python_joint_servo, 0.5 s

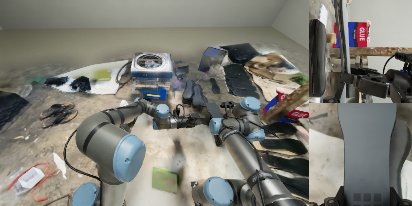R joints -95 -71 -132 -56 91 -3, 363 -463 169, 22 0 -98, -3 -100 0, 63. L joints -121 -115 -100 -146 -35 91, 377 -333 220, 9 -100 0, 0 0 100, 66. Camera -54 -4 928, 64 -3 -77, -4 -100 0
right.servo_j([-1.651, -1.243, -2.299, -0.981, 1.597, -0.054])
right.gripper.move(0.063)
left.servo_j([-2.109, -2.009, -1.744, -2.554, -0.604, 1.585])
left.gripper.move(0.066)

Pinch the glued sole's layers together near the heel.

right.servo_j([-1.715, -1.245, -2.354, -0.924, 1.603, -0.089])
right.gripper.move(0.024)
